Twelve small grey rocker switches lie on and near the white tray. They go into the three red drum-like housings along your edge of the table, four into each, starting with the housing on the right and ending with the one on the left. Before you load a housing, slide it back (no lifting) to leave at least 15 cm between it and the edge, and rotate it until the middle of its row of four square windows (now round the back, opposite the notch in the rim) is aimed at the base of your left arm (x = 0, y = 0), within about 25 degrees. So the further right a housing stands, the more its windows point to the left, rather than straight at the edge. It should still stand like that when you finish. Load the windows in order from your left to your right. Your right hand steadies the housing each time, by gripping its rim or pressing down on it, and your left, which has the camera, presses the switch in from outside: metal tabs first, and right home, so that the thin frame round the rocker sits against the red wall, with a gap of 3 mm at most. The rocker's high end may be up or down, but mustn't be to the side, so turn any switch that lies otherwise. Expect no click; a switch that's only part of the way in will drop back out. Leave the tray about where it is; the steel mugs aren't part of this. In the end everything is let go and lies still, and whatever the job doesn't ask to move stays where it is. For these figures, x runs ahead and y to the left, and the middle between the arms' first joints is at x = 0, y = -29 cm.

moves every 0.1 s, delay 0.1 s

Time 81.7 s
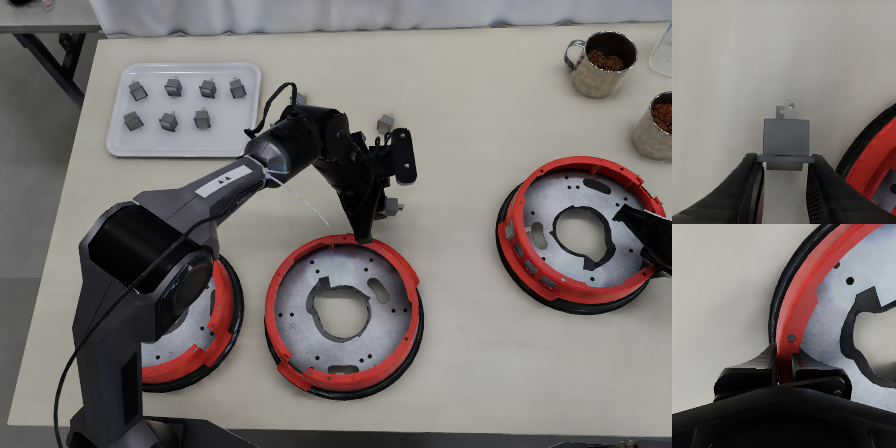C567 R597700313501600497426503567009 L507696336534594501506499400024

R499506502 L541490485503495498500
R498506502 L541489483502495497500
R498506502 L540489481502494497500
R499505502 L539489481502494496500
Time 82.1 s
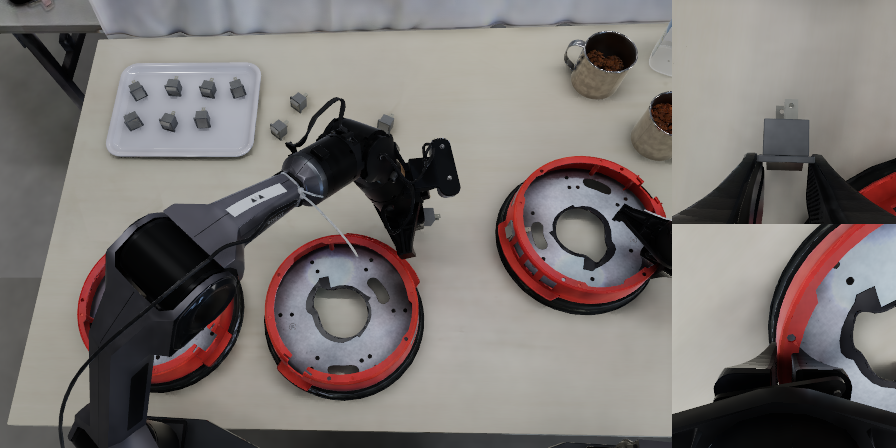C567 R597700313501600497426503567009 L520694330535594504510500401024

R498505502 L538490480502495496500
R498506502 L538490478502495495500
R499506502 L536491479502495495500
R499505502 L527492486502496496500
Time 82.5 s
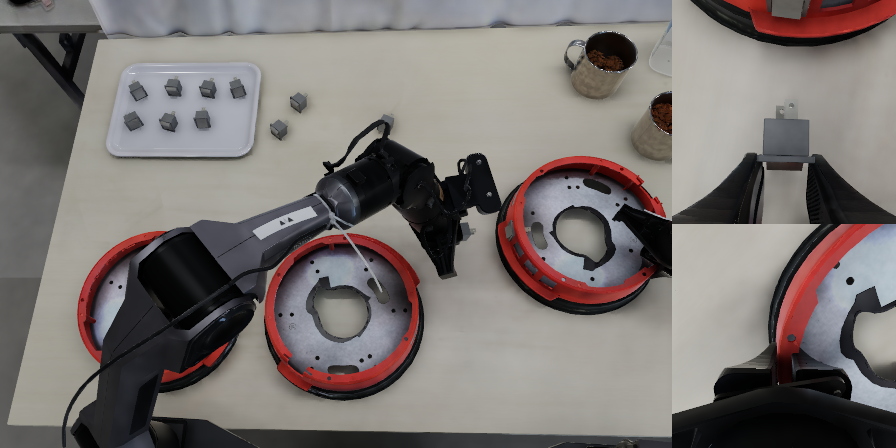C567 R597700313501600497426503567009 L531693323537593506515500401024

R498505502 L522499491502497497500
R499506502 L518505494501498497500
R499506502 L517508495501498497500
R499505502 L516507495502498497500
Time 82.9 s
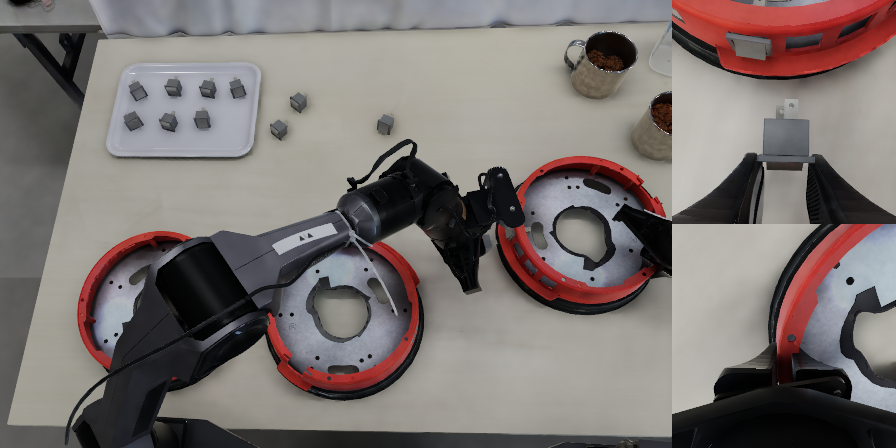C567 R597700313501600497426503567009 L536695320538592507517500401024

R498506502 L515504495502498497500
R498505502 L514501496502498497500
R499506502 L512501499
R499506502 L511501502
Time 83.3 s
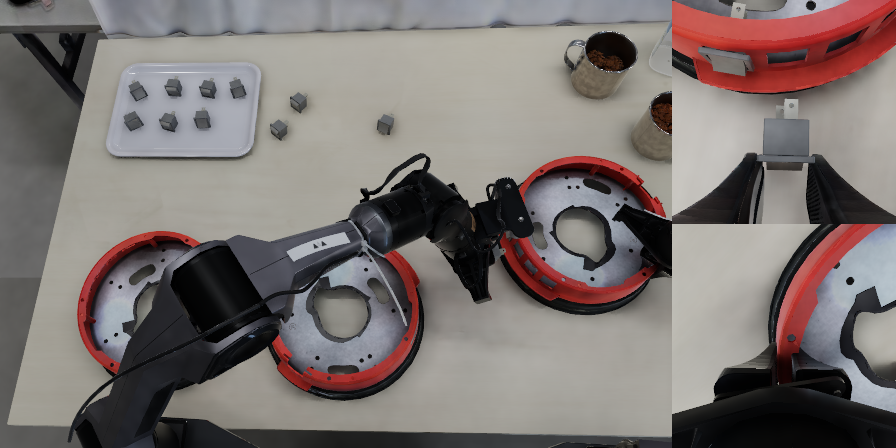C567 R597700313501600497426503567009 L539698318539592507519500402024

R498506502 L510499503
R498505502 L511497503
R498505502 L512495502
R499506502 L510494502
